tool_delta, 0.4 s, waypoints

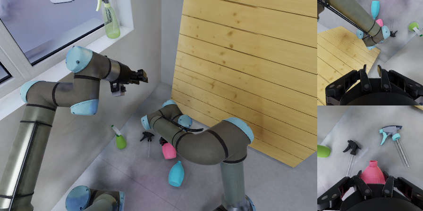R 55 1020 546, -25 96 11, 95 22 23, 73. L -77 496 572, 50 70 51, -86 46 22, 41. Camera 1083, 0 76 65, 100 0 0

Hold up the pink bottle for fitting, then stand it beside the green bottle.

R506505496503505500460 L500500500500500500501
